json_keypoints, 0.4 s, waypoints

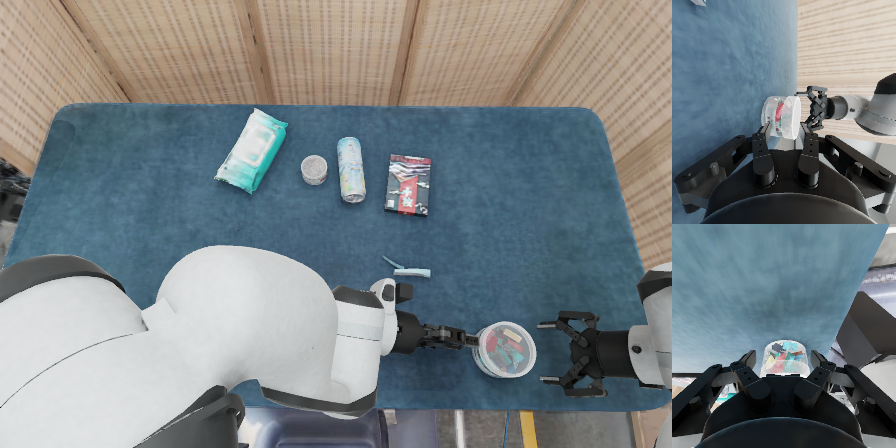R 308 -419 52, 4 59 -81, -100 6 0, 85. L 314 -262 67, -3 -95 -32, -1 -32 95, 46. Camera 217 -28 848, 38 2 -93, 7 -100 1
{"right": {"points": [303.1, -489.6, 149.6, 360.1, -422.6, 52.6, 255.4, -416.0, 52.4]}, "left": {"points": [318.1, -148.0, 105.3, 313.6, -272.2, 98.2, 314.6, -251.0, 35.4]}}

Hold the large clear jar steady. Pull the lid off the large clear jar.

{"right": {"points": [298.5, -467.9, 119.8, 355.7, -403.0, 21.5, 251.0, -395.6, 21.4]}, "left": {"points": [319.6, -166.1, 106.5, 315.1, -290.1, 96.0, 315.8, -267.3, 34.1]}}
